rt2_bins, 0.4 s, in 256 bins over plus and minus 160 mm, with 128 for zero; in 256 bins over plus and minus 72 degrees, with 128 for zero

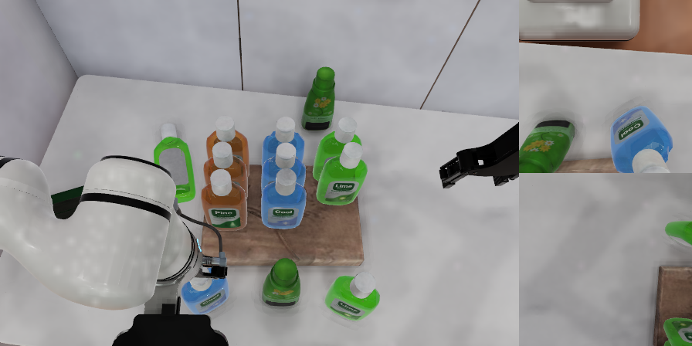R 350 -192 315, 17 1 -98, -9 100 0, 56. L 259 148 189, 18 0 -98, 1 100 1, 47. Camera 102 55 764, 48 2 -88, 4 -100 0

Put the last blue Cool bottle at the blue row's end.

0 128 128 128 128 128 128 24 128 128 111 128 128 128 243
